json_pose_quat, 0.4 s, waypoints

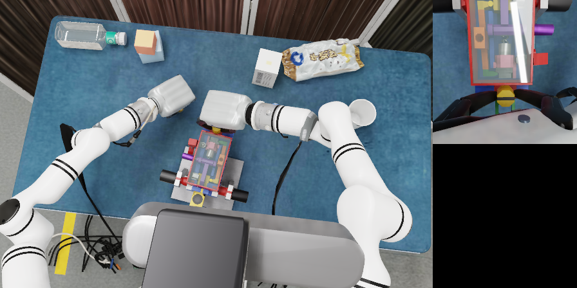R 438 11 164, -23 6 -97, 14 99 3, 20, tips -10 79 128, -8 123 134, -15 88 81, -33 87 76, -52 92 73. L 513 124 48, 0 -1 -100, 72 -69 1, 23, tips -7 75 137, -5 121 143, 6 89 89, 23 90 84, 42 97 82. Camera 197 -20 1105, 21 3 -98, 13 -99 0
{"right": {"position": [0.438, 0.011, 0.164], "rotation": [0.118, -0.070, -0.990, -0.022], "gripper": 0.020, "thumb": [-0.010, 0.079, 0.128], "index": [-0.008, 0.123, 0.134], "middle": [-0.015, 0.088, 0.081], "ring": [-0.033, 0.087, 0.076], "little": [-0.052, 0.092, 0.073]}, "left": {"position": [0.513, 0.124, 0.048], "rotation": [0.004, 0.920, 0.393, -0.001], "gripper": 0.023, "thumb": [-0.007, 0.075, 0.137], "index": [-0.005, 0.121, 0.143], "middle": [0.006, 0.089, 0.089], "ring": [0.023, 0.090, 0.084], "little": [0.042, 0.097, 0.082]}}

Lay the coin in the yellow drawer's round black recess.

{"right": {"position": [0.438, 0.011, 0.165], "rotation": [0.115, -0.068, -0.991, -0.023], "gripper": 0.001}, "left": {"position": [0.511, 0.124, 0.058], "rotation": [0.000, 0.920, 0.392, 0.000], "gripper": 0.000}}
